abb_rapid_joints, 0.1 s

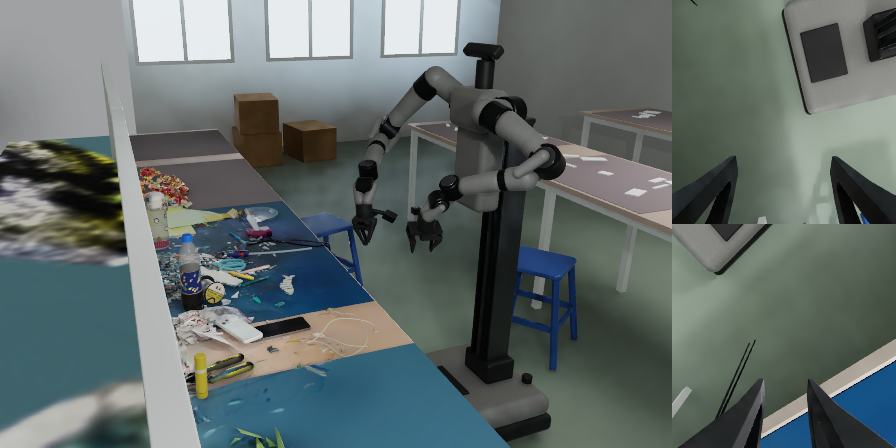R joints -33 33 -62 -98 -44 3 -75, 435 -34 80, -6 6 -100, 65 76 1, 27. L joints -3 73 -42 -140 -24 28 -59, 315 130 94, -8 -30 -95, -97 25 0, 59. Torso joints 704. Base. Camera 1259 1703 842, -36 -87 -34, -93 38 0
T_ROB_R: MoveAbsJ [-33.2,32.7,-61.6,-98.2,-43.9,3.2,-74.7], vmax, fine, tool0;
T_ROB_R: g_MoveTo 26.9;
T_ROB_L: MoveAbsJ [-2.9,73.2,-41.9,-140.2,-24.4,28.1,-59.1], vmax, fine, tool0;
T_ROB_L: g_MoveTo 58.6;
Set_torso [704.4];
Set_base [0.0,0.0,0.0];

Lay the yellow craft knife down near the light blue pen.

T_ROB_L: g_MoveTo 59.9;
Set_base [9.6,-1.5,0.0];
